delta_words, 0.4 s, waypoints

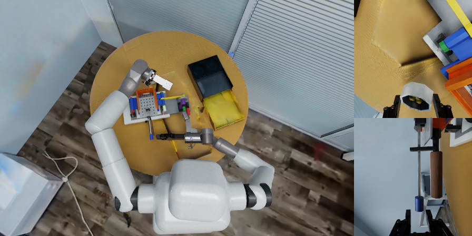R -97 1083 249, -100 0 -1, 0 100 -1, 26. L -149 1089 602, 4 94 33, -48 31 -82, 57. Camera 1227, 0 95 31, 100 0 0

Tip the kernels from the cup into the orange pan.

R right 0 close 1 L right 1 up 48 near 62 tipaway 6 ccw 3 tipright 10 close 40
